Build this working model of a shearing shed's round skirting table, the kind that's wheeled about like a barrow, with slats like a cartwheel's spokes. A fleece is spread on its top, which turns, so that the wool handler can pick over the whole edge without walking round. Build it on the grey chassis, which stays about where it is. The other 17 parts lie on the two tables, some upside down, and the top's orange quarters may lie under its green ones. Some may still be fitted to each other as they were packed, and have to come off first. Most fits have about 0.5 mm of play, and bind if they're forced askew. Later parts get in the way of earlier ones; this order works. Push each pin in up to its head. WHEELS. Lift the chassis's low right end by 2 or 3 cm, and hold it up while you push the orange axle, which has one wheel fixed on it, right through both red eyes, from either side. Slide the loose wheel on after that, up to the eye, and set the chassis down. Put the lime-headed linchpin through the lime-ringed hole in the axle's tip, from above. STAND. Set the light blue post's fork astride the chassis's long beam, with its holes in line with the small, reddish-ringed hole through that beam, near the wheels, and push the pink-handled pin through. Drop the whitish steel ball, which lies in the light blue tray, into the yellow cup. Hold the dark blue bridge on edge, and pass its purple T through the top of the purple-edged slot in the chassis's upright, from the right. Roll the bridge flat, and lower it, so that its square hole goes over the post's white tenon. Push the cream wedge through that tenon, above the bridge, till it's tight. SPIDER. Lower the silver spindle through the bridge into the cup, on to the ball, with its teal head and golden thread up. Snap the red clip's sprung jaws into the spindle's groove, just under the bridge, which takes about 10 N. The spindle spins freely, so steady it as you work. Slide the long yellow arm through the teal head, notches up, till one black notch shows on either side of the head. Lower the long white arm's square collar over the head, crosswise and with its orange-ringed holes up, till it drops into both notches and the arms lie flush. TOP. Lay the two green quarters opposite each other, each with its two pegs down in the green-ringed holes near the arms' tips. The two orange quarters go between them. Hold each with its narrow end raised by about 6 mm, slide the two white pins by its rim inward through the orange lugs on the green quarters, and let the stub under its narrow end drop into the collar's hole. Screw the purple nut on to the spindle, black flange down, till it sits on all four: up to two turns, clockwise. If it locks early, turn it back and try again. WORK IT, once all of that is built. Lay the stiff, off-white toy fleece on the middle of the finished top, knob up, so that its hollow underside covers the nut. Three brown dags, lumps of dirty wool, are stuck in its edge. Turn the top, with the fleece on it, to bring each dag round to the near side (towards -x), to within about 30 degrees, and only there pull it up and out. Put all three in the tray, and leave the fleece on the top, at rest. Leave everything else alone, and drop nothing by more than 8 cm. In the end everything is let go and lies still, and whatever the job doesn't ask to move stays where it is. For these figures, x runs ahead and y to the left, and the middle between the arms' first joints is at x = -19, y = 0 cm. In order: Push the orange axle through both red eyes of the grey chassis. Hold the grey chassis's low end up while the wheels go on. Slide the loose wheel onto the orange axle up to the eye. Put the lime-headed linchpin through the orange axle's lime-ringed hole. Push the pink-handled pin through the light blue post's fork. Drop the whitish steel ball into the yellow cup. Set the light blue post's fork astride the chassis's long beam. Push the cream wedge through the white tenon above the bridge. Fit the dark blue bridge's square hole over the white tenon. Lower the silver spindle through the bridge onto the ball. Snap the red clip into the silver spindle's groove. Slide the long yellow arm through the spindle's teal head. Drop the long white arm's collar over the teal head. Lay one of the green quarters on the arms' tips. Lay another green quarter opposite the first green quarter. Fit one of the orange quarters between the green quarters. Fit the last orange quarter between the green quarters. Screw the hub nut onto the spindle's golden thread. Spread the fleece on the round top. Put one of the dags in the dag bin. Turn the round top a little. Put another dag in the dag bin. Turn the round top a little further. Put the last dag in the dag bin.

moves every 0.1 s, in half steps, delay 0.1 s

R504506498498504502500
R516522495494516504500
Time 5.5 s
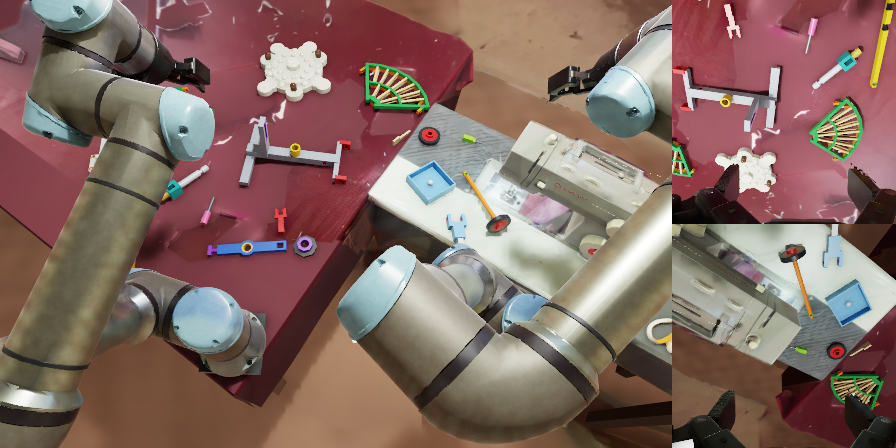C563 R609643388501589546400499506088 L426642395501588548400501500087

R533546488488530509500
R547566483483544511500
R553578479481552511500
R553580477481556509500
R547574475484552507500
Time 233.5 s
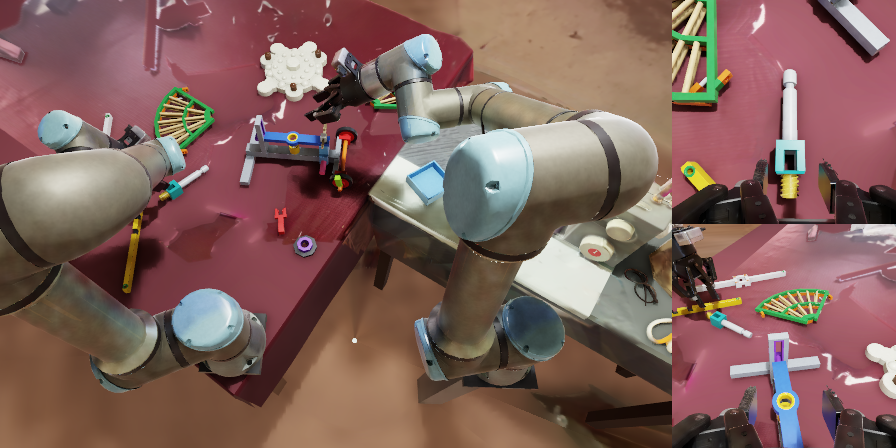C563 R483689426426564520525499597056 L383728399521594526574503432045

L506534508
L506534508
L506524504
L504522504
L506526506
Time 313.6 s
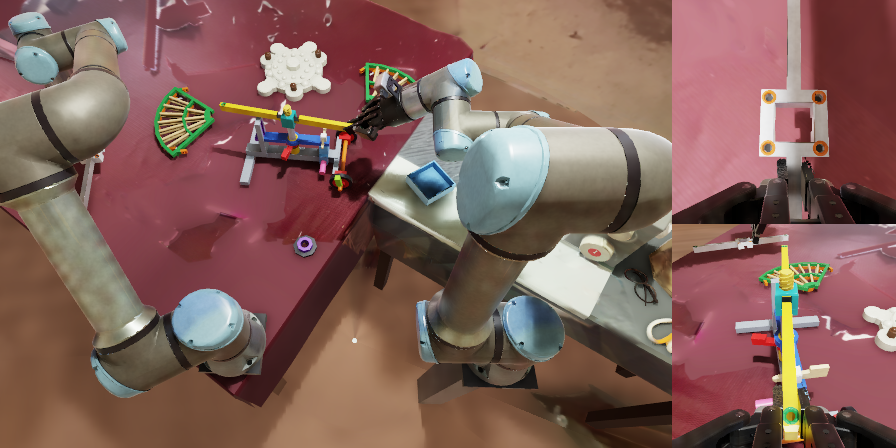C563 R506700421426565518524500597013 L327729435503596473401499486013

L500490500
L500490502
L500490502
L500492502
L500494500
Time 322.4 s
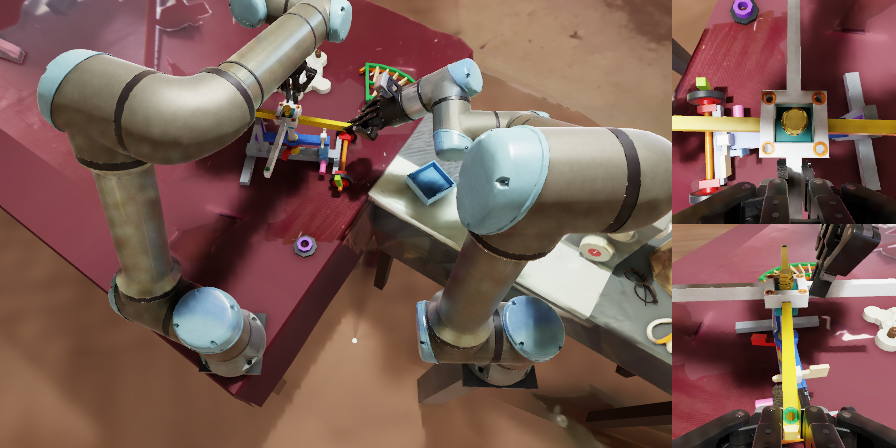C563 R506700421426565518524500597013 L471699441498597474402504522013

L500504500
L500504500
L500506500
L500506500
L500506500
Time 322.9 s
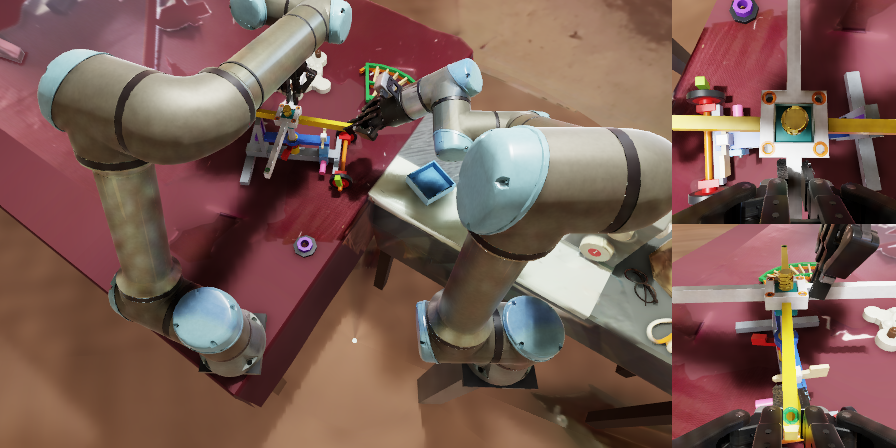C563 R506700421426565518524500597013 L471700441498597475402504522013

L500504500
L500504500
L500506500
L500506500
L500504500
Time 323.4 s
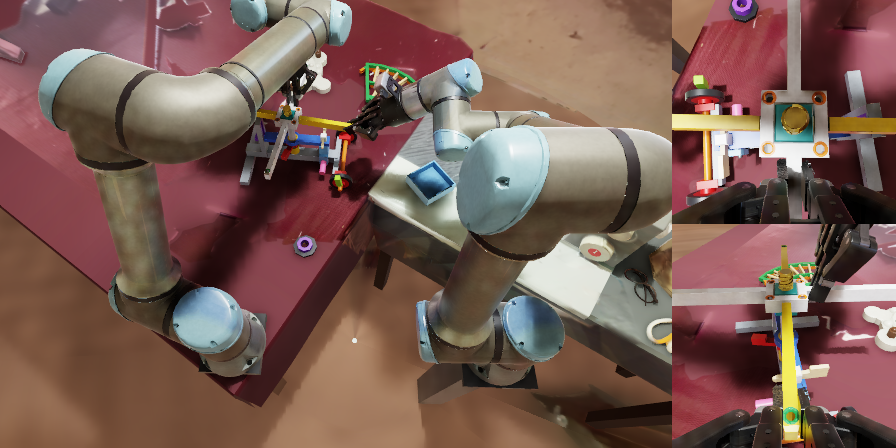C563 R506700421426565518524500597013 L471701441498597474402504522013

hold
hold
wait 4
L500502500500500500514
L500502500500500500512
L500500500500500500512
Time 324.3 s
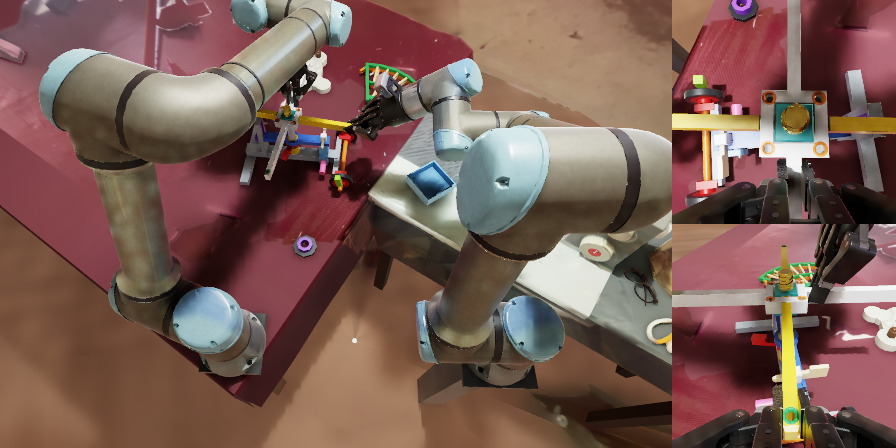C563 R506700421426565518524500597013 L471701441498597474402504522016

hold
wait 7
L500496502
L500490502
L500480506
L500472506
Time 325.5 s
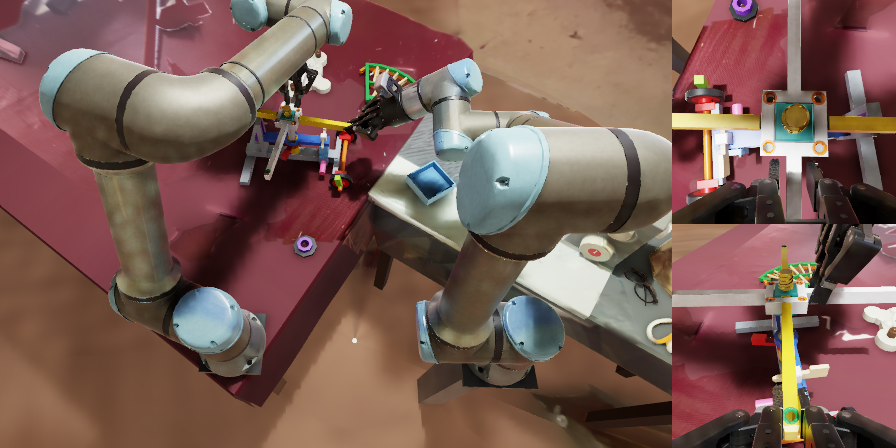C563 R506700421426565518524500597013 L471700441498597474402504522025

L500470508
L500472508
L499472510
L499470510
L498476506
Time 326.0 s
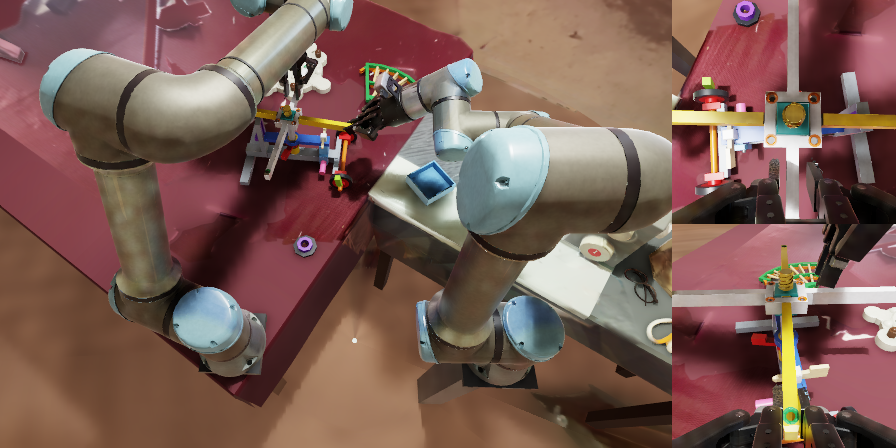C563 R506700421426565518524500597013 L471694443498597474402504522025

L500476506500500500492
L500474508500500500492
L500480506500500500492
L498492502
hold
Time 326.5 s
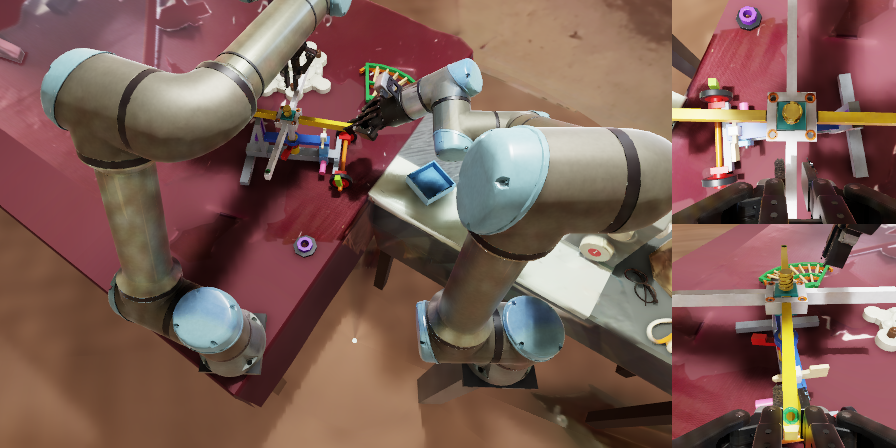C563 R506700421426565518524500597013 L471688444498597475402504521017

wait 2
L494502502500498500500
L483508511502490502500
L463518524504476504500
L442530535504462506500
L422538545506450508500
L403544550507442510500
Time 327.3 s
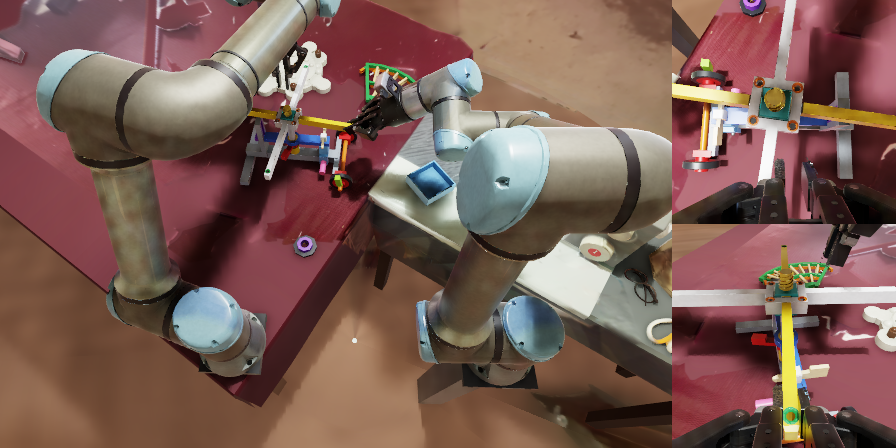C563 R506700421426565518524500597013 L464691448500597477400501506016

L387550553509434512500
L369556554509426512500
L357560551509420512500
L344562545509416510500
L338562538511414509500
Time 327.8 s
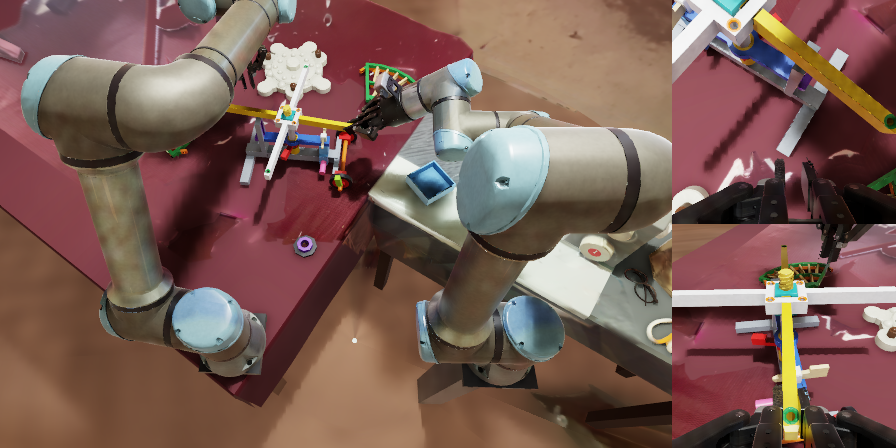C563 R506700421426565518524500597013 L436703460503599484412495452016

L333562528511412509500
L333562518509414510500
L334560510508416508500
L340556501508420508500
L351552495508424508500
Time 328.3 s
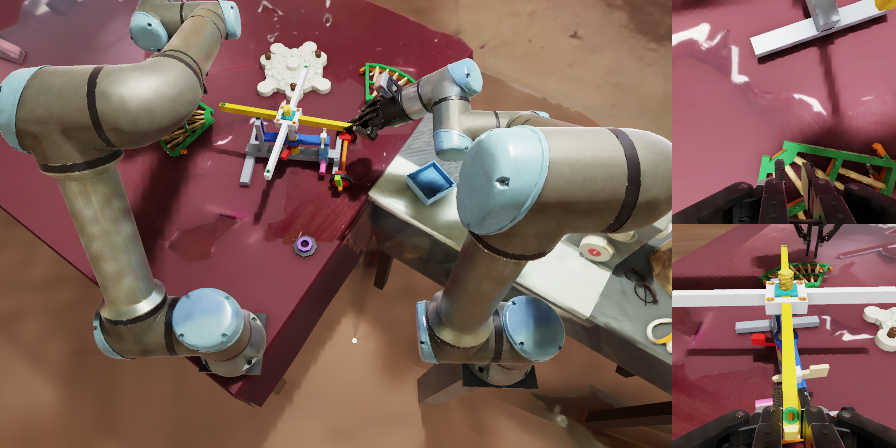C563 R506700421426565518524500597013 L399716465503600494462496408016

L365546488506432506500
L383540485506442504500
L403532484504454502500
L429526486504464502500
L455516491502478502500
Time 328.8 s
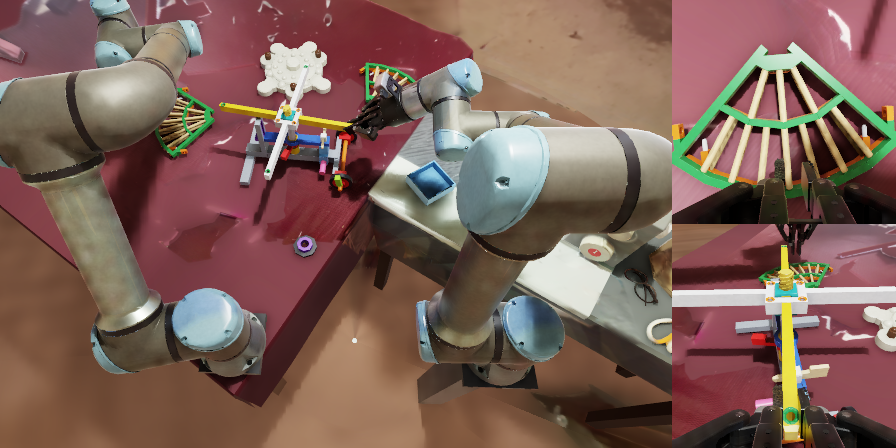C563 R506700421426565518524500597013 L372725463501600500508500400016

L480508497502490502500
L494504498
hold
hold
hold
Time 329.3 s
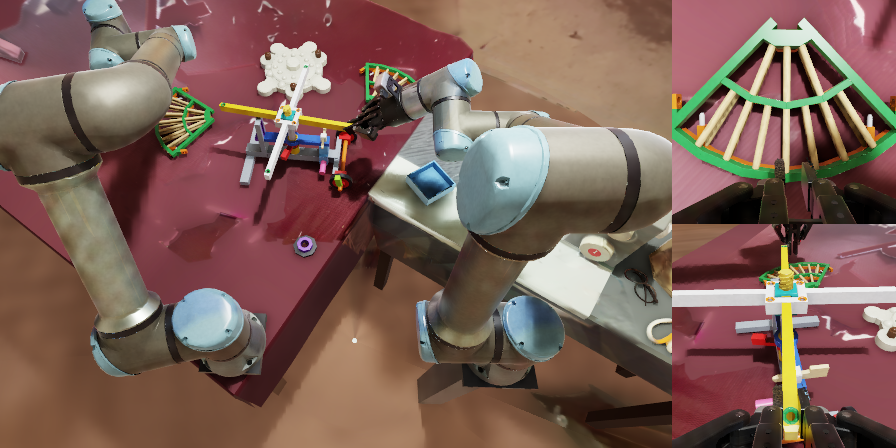C563 R506700421426565518524500597013 L368727462500600501515501401016

hold
L500512502
L502524504
L502530504
L502530504
L502530504
L502534504
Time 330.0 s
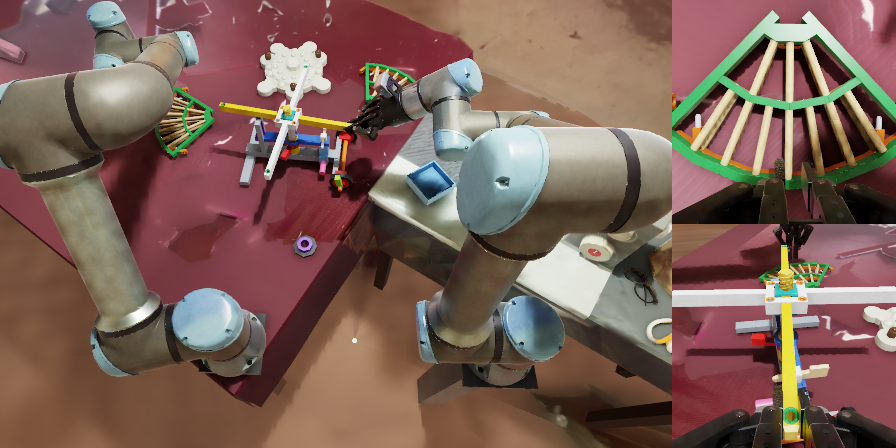C563 R506700421426565518524500597013 L368731463500600501515501401016

L502534504
L502534502
L502534502
L502526500
L502518502
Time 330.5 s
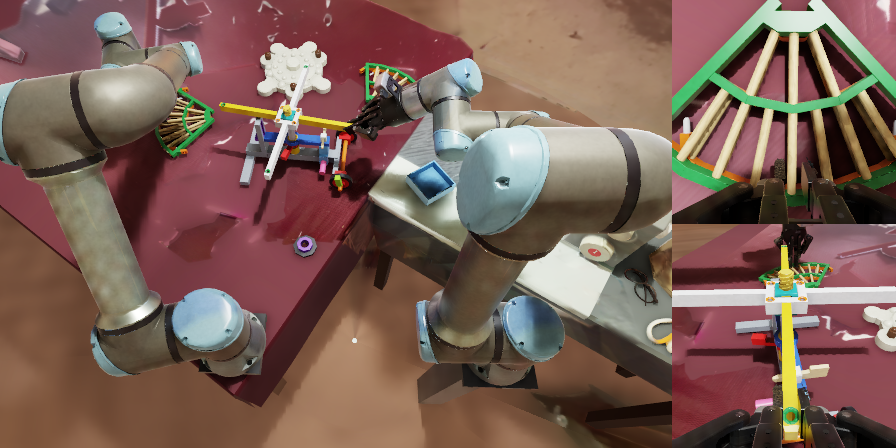C563 R506700421426565518524500597013 L368739463500600501515501401016

L502510500
L502508500
hold
hold
hold
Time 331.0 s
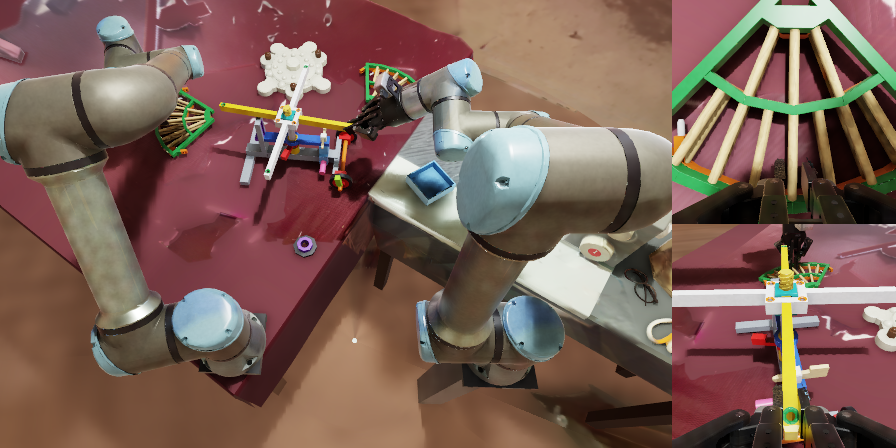C563 R506700421426565518524500597013 L368740463500600501515501401016

L500502500498500500483
L500500500498500500483
L500500502500500500485
L500498502500500500492
L500498502500500500492
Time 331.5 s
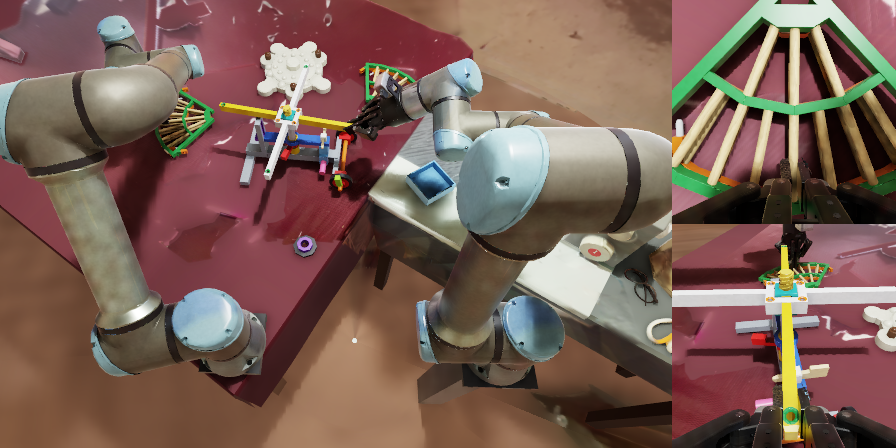C563 R506700421426565518524500597013 L368741463500600501515501401008

L502498500500500500492
hold
hold
hold
hold
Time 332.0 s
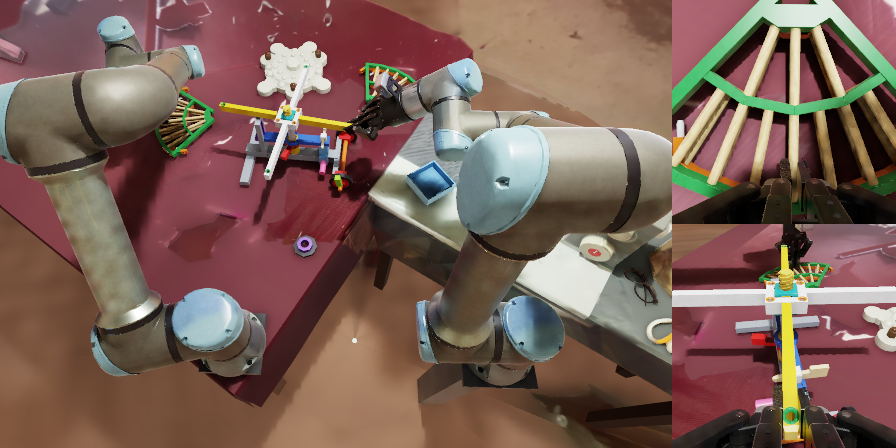C563 R506700421426565518524500597013 L368741463500600501515501401008

L500496500
L500494500
L500488500
L500484500
L498476500
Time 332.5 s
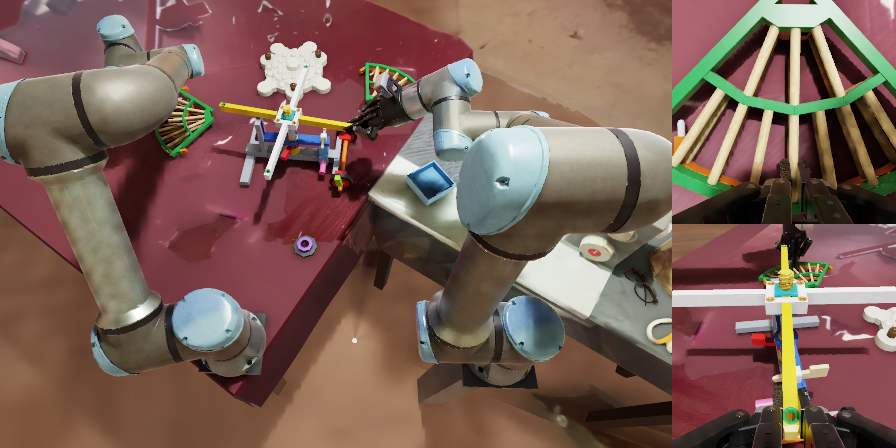C563 R506700421426565518524500597013 L368740463500600501515501401008

L498470502
L498474502
L500474500
L500472500
L500466500
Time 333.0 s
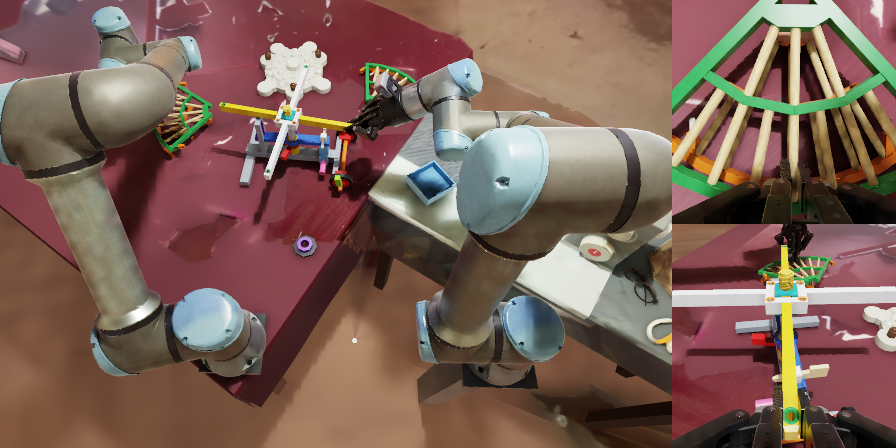C563 R506700421426565518524500597013 L368734463500600501515501401008

L498466502
L500474500
L498472502
L500472500
L498478500
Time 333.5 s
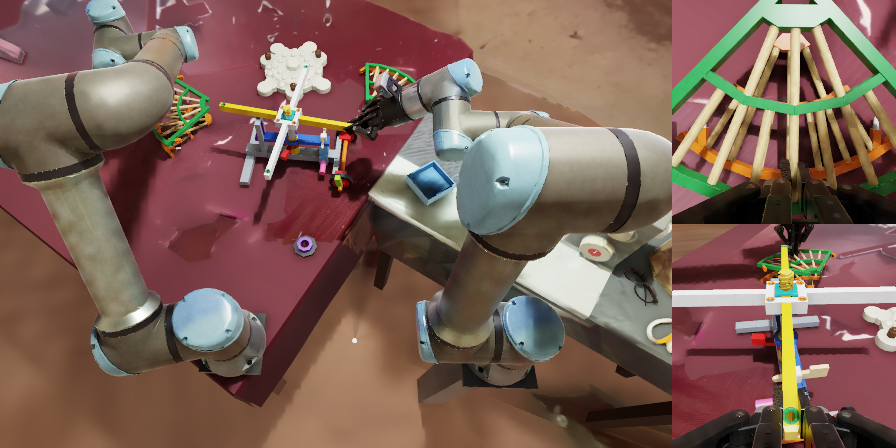C563 R506700421426565518524500597013 L368728463500600501515501401008

L500490500
hold
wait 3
L528452496500496500492
L589348481500488500492
L644256453500480500492
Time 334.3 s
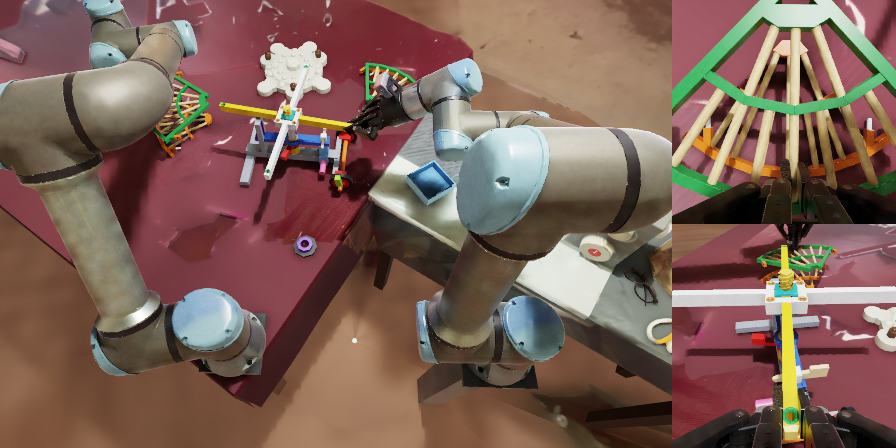C563 R506700421426565518524500597013 L371721463500600501517501401008

L606316460502486500492
L570378462500490500492
L525460483
L521466487
hold
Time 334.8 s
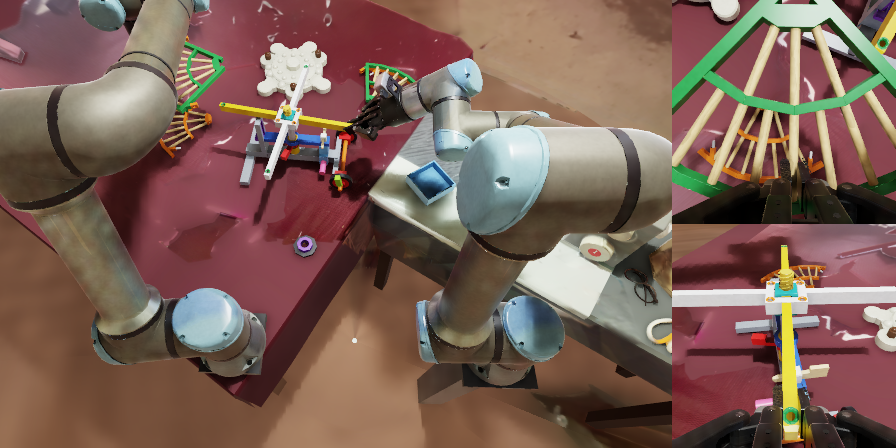C563 R506700421426565518524500597013 L390688455500600501525501403008

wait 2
L514500491500498500492
L550492469500492500492
L598482436502486498492
L638476402502480498492
L655482373502474498492
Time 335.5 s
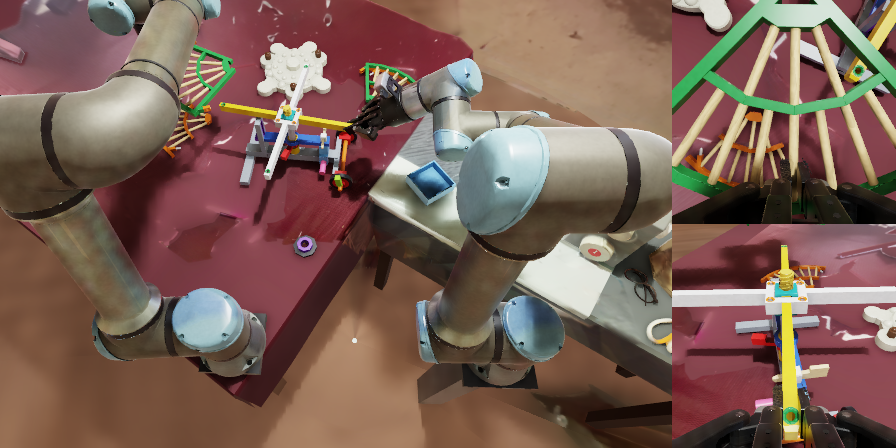C563 R506700421426565518524500597013 L401687448501600501531501405008

L654494353500472500492
L633506346500472500492
L606516356500476498492
L575520381500480498492
L545516421500486498492
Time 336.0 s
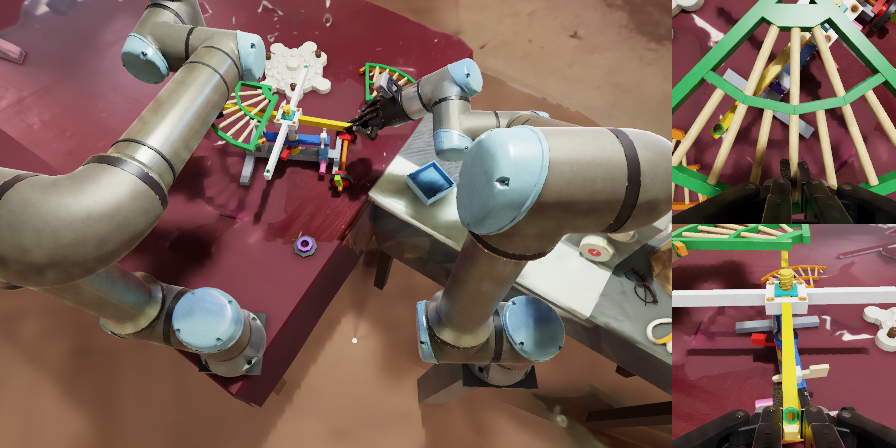C563 R506700421426565518524500597013 L431687416501600501549501413008

L522508465500494500492
L505502490
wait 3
L500504500
L500508500
L500512500
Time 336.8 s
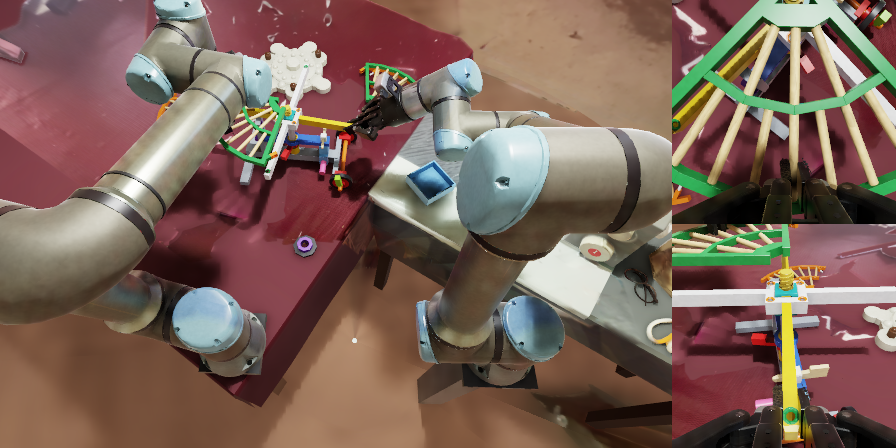C563 R506700421426565518524500597013 L435688409502600502553500415008

L500514500
L500512502
L500512502
L498510500
L498510500
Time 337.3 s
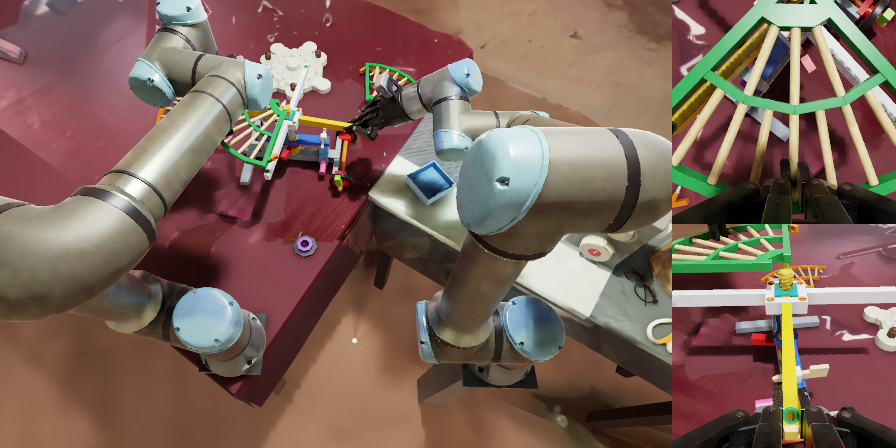C563 R506700421426565518524500597013 L435691409502600502553501415008

L498508500
L500508500
L500508500
L500508500
L500508500
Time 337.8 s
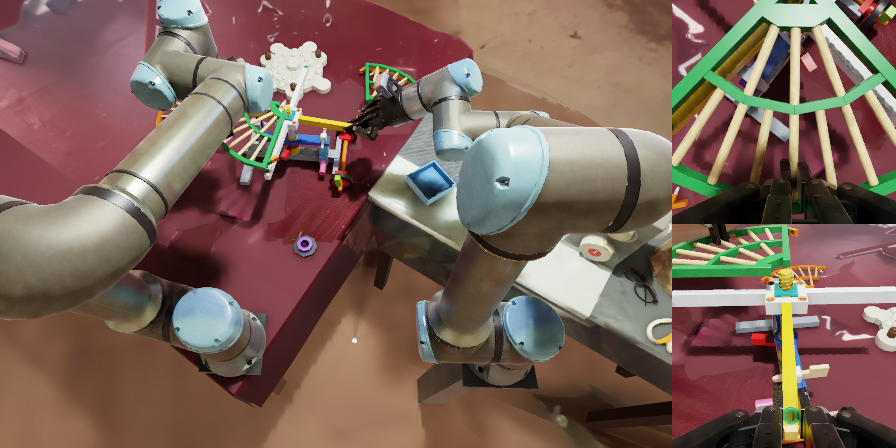C563 R506700421426565518524500597013 L435692409502600502553501415008

L500506500
L500506500
L500508500
L498508500
L498506500
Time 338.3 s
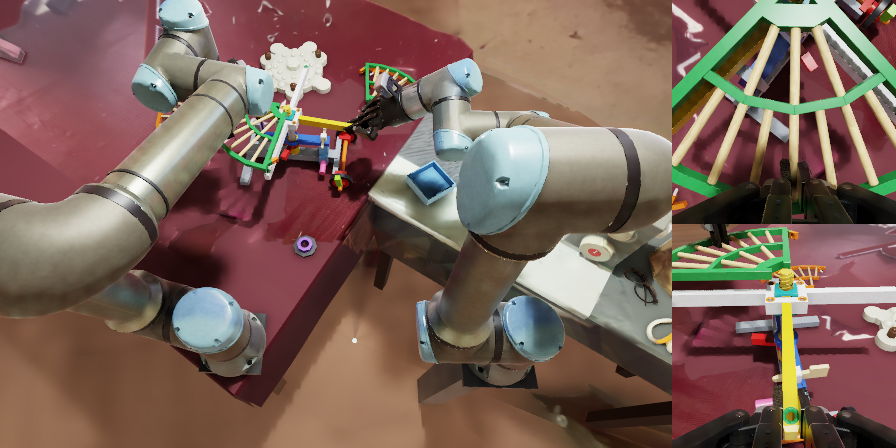C563 R506700421426565518524500597013 L435694410502600502553501415008

L500506500
L500506500
L500508500
L500504500
hold
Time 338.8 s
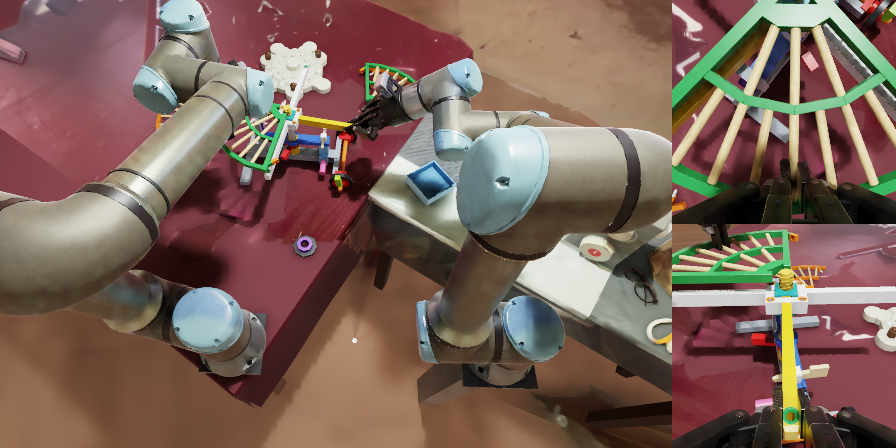C563 R506700421426565518524500597013 L435695410502600502553501415008

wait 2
L500502500
L500504500
L500506500
L500506500
L500506500
L500506500
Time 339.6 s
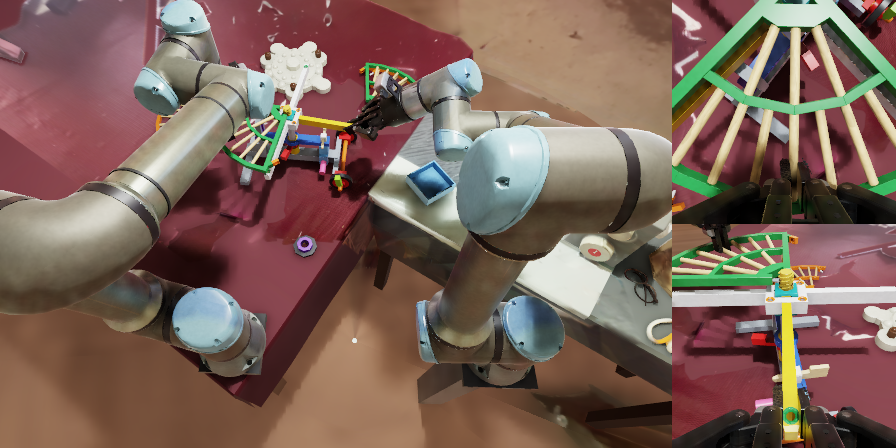C563 R506700421426565518524500597013 L435695410502600501553500415008

L500506500
L500506500
L500506500
L500506500
L500504500
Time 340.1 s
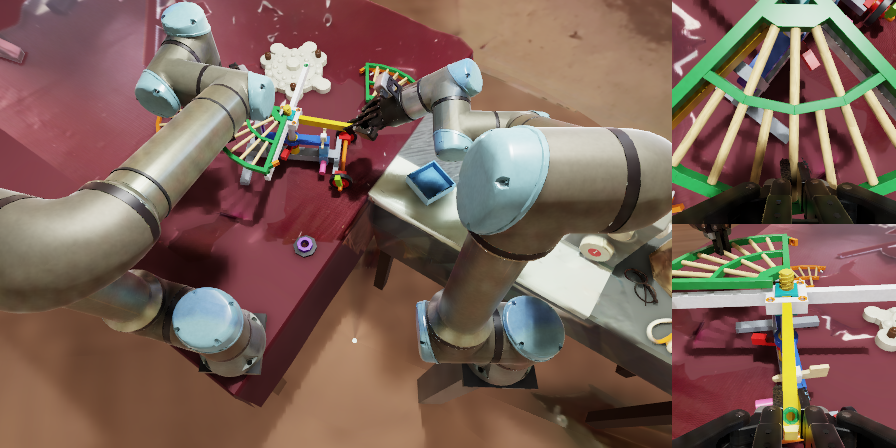C563 R506700421426565518524500597013 L435697410501600502553500415008

L500506500
L500506500
L500506500
L500506500
L500506500
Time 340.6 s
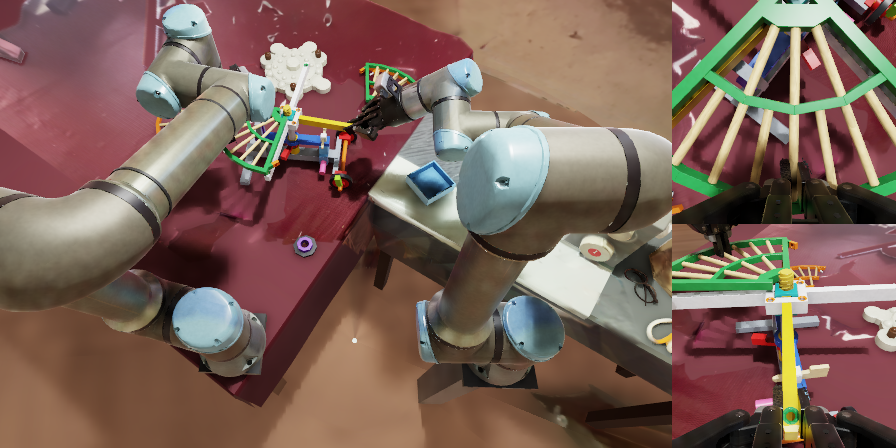C563 R506700421426565518524500597013 L435697410501600501553500415008

L500506500
L502506500
L502506500
L502506500
L502504500
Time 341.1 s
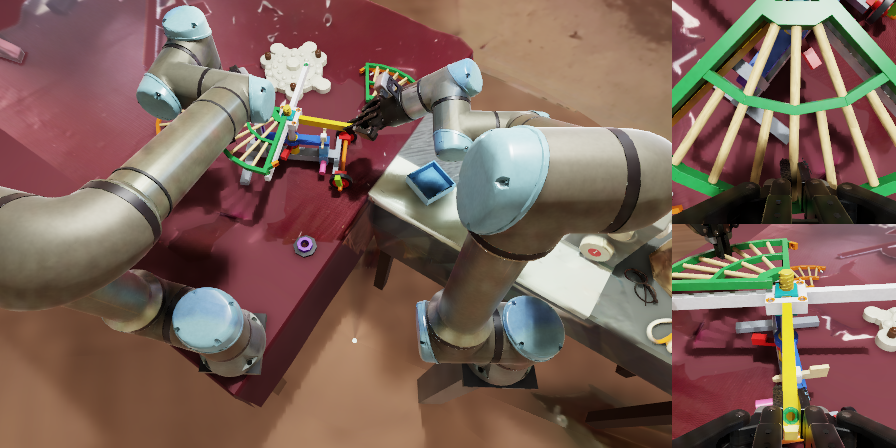C563 R506700421426565518524500597013 L434698410501600502553501415008

L502504500
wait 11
L502502500
L500502498
hold
hold
hold
L502502500500502500514
L502502500500502500509
L500502500500500500509
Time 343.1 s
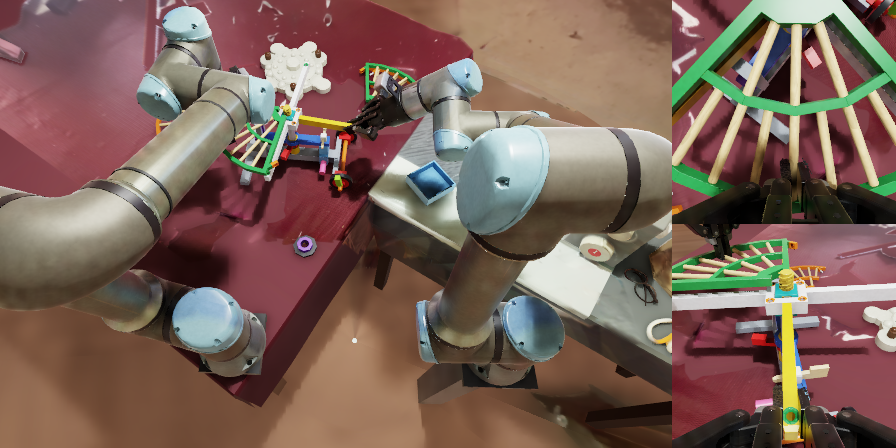C563 R506700421426565518524500597013 L434699410501600502553501415012

hold
hold
hold
hold
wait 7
R500500500500500500516 L502500500504502496500
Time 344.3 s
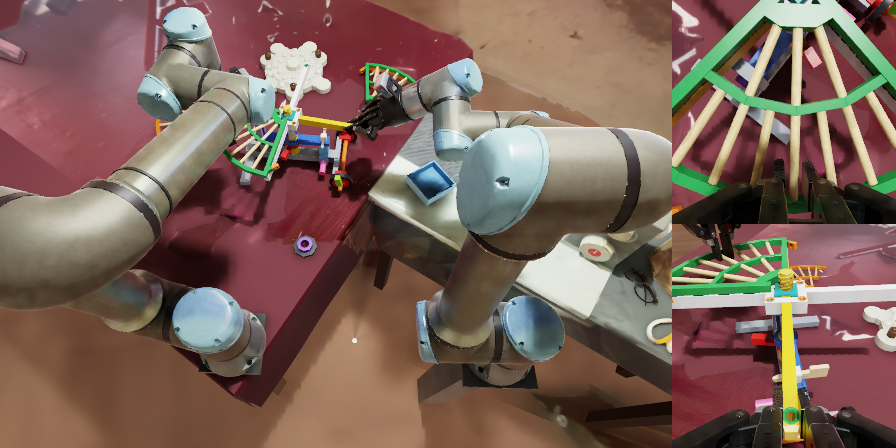C563 R506700421426565518524500597013 L434699410501600502553501415017

R500500500500500500516 L504500502507502490500
R502496500500500500516 L508500504515502479500
R504492498500500500507 L510500505520500471500
R510482497 L508500504522500469500
R514476497 L506498502520500471500
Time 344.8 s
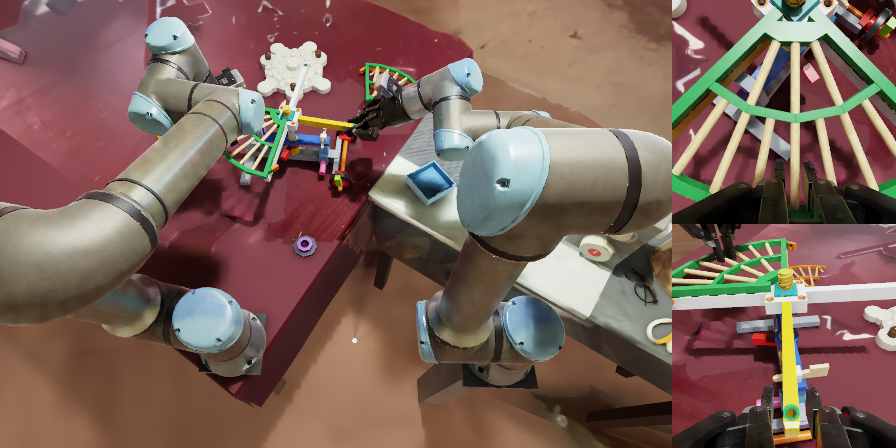C563 R506700420426565518524500597029 L436699410515598511552502415017

R514476499 L502498502517502475500
R512478499 L502498500513502479500
R510478499 L500498500511500481500
R510478499 L502500500509500483500
R510480499 L500500500511500485500
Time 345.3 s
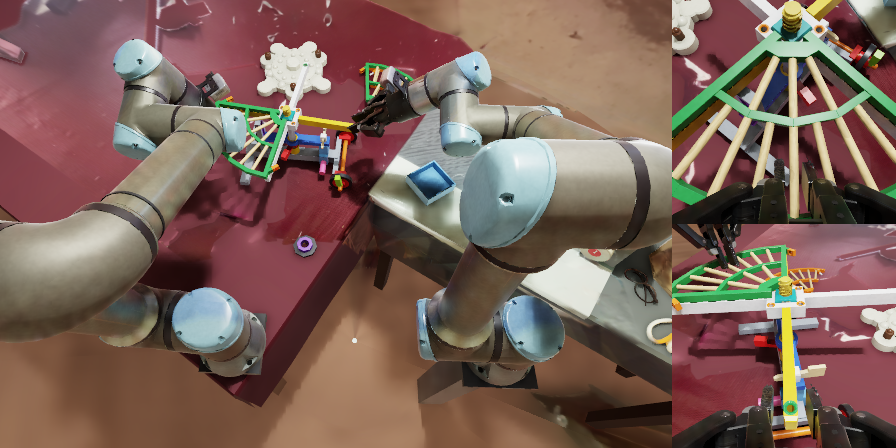C563 R509696420426565518524500597029 L436699411532592522552502415017

R508482500 L502500500509500487500
R508484500502502502493 L500500500507500488500
R506486500502500502493 L500498500505500488500
R508488500500500500493 L500500500505502490500
R506488500 L500498500506500492500
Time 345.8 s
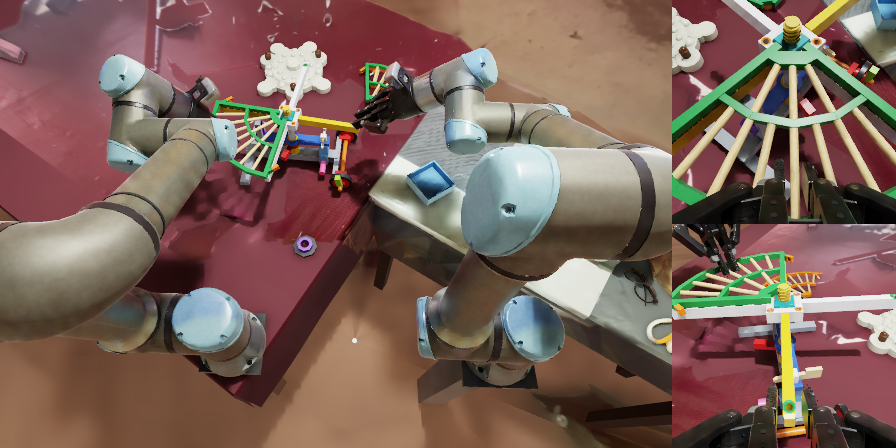C563 R511692419426565518524500597023 L436699411541587527552502415017

R506488502 L500498500506500492500
R506488500 L500500500506500492500
R504490500 L502500500504500494500
R504490500 L502500500504500494500
R504492502 L500498500504500496500
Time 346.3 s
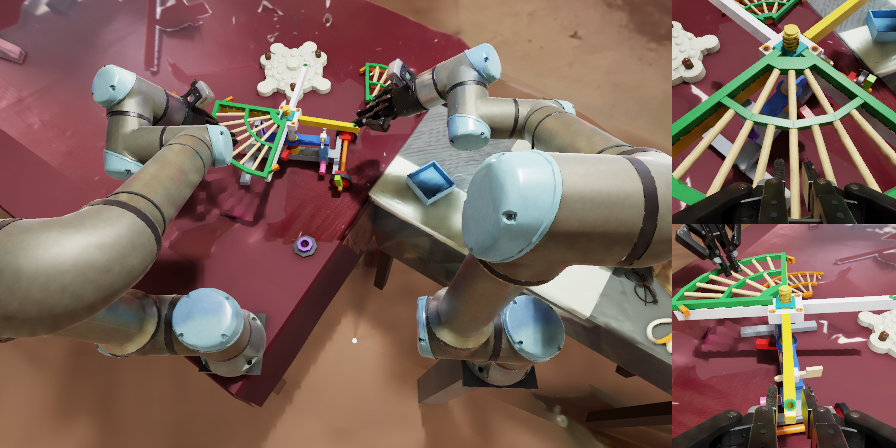C563 R512691419426565518524500597022 L436699411546583531552502415017

R504492500 L500500500504500494500
R502492502
R502492500502500500495 L500500500504500494500
R504492502502500500495 L500500500506500494500
R504492500502500500495 L500500500505500490500
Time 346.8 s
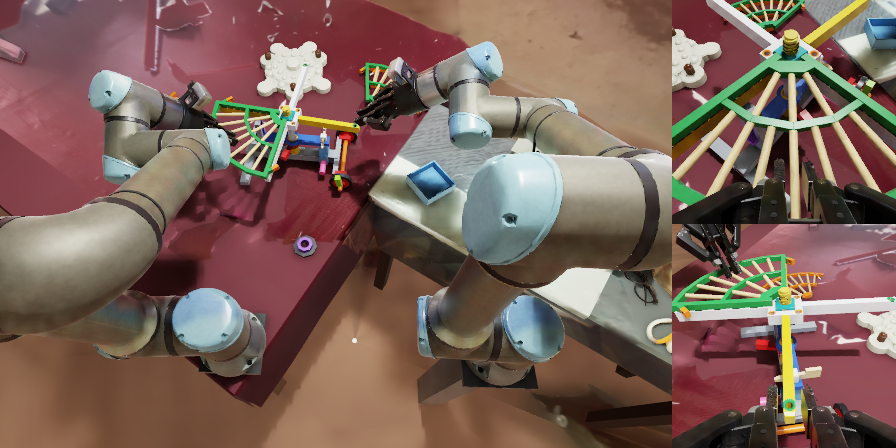C563 R512689419426565518524500597020 L436699411550580533552503415017

R504494500 L502500500505500490500
R502492500 L500498500505502490500
R504494500 L500500500506502492500
R504492500 L500500500505500490500
R504492502 L500500500505500490500
